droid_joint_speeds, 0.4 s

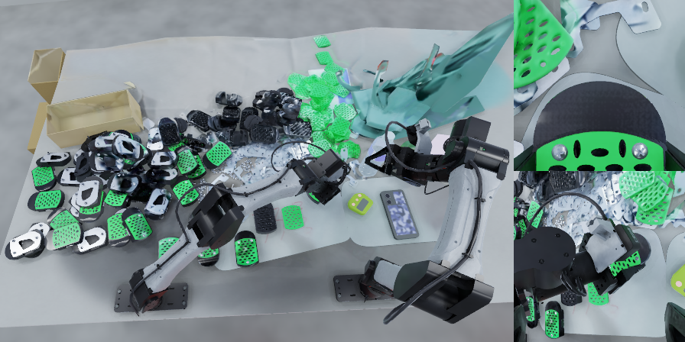R joints -28 72 80 -84 -43 -12, 249 -309 273, 48 52 -71, 0 -80 -59, 89. L joints -60 145 126 -40 0 -2, 306 -222 39, 26 -45 -85, -85 -52 1, 65. Camera -103 11 924, 47 -1 -88, -4 -100 -1

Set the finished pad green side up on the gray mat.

[0.00, 0.00, 0.00, 0.00, 0.00, 0.00, 0.09, 0.00, -0.01, -0.02, 0.03, 0.00, 0.00, 0.13]
